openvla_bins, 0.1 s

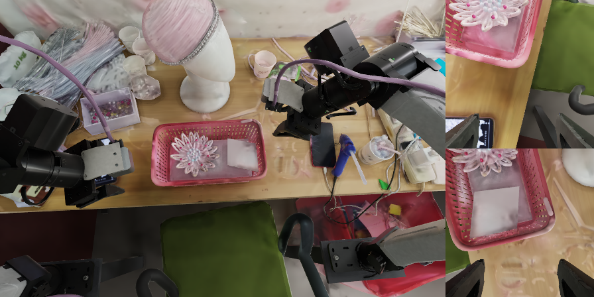R 128 -62 564, -49 24 84, 17 -92 36, 57. L -220 58 511, 40 21 89, 29 89 -34, 58. Camera 723, 4 -35 -94

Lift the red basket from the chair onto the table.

done
